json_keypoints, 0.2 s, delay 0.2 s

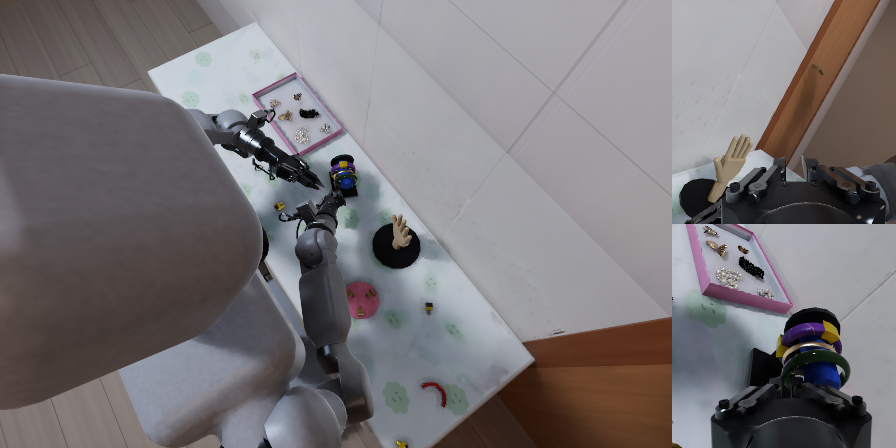R 418 276 73, 64 59 -50, 75 -33 57, 7. L 324 225 256, 34 -94 -4, -82 -32 48, 17. Camera 107 -174 1105, 21 31 -93, 83 -56 0
{"right": {"points": [341.2, 205.2, 132.8, 407.6, 280.2, 65.4, 428.1, 271.1, 81.0]}, "left": {"points": [283.2, 338.1, 260.8, 308.7, 219.4, 264.7, 339.1, 231.2, 246.7]}}

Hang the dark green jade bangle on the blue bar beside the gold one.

{"right": {"points": [340.6, 204.0, 128.4, 409.8, 277.5, 62.8, 424.8, 270.9, 74.3]}, "left": {"points": [283.3, 337.9, 261.0, 308.2, 219.0, 265.1, 339.5, 231.1, 246.5]}}
